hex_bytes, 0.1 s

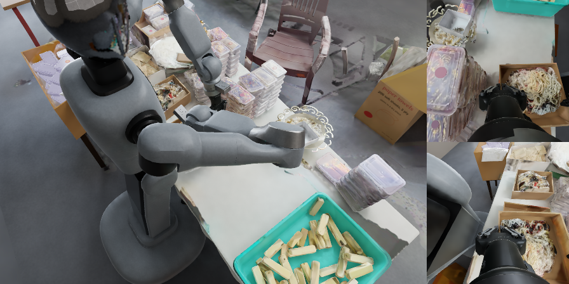R -158 1091 694, -38 89 24, 64 7 76, 6. L 45 1092 800, 20 96 -21, -70 -1 -71, 5. Camera 1220, 1 84 54, 100 -1 0

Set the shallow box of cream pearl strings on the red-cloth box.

7F58008037FB7F8801FFF800800800800800800FFF
